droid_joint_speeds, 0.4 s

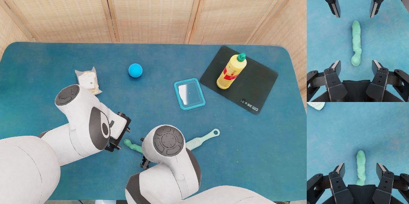R joints 11 8 22 -150 4 165 96, 378 13 80, 5 12 -99, -93 36 -1, 61. L joints -13 9 2 -145 -37 145 87, 418 120 76, -12 -32 -94, -93 36 -1, 61. Camera 274 8 857, 36 1 -93, 8 -100 2

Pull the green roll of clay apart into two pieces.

[0.12, 0.20, -0.13, 0.05, -0.13, 0.14, 0.10, 0.28, 0.00, 0.16, -0.06, 0.03, -0.13, 0.11, 0.10, 0.28]
